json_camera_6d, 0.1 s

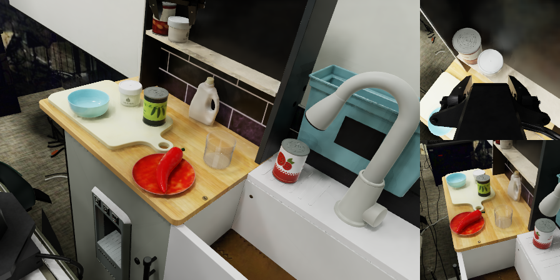R -60 -219 551, -5 35 94, 98 19 -2, 52. Camera 331, 16 -82 -56
{"arm": {"position": [-0.060, -0.219, 0.551], "rotation": [0.184, -0.918, 0.351, 0.982, 0.188, -0.021], "gripper": 0.052}}

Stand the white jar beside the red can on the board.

{"arm": {"position": [-0.061, -0.222, 0.565], "rotation": [0.184, -0.919, 0.349, 0.982, 0.189, -0.021], "gripper": 0.053}}
